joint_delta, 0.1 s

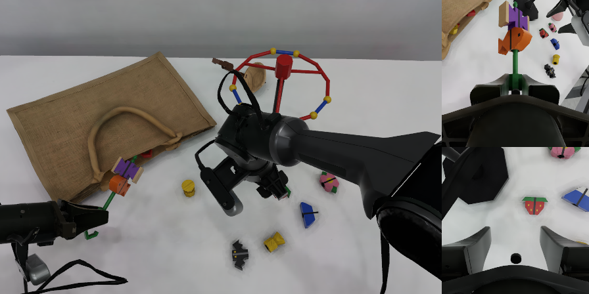R joints 39 126 -84 -21 53 -69, 338 -49 88, 26 -17 -95, -79 -60 -11, 60. L joints 29 107 -24 -78 56 -58, 237 235 107, 34 -75 -57, -46 -66 59, 17. Camera 4 1 698, 54 4 -84, 3 -100 -2

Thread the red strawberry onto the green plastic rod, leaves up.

R481503519487509502499 L500500500500500500483
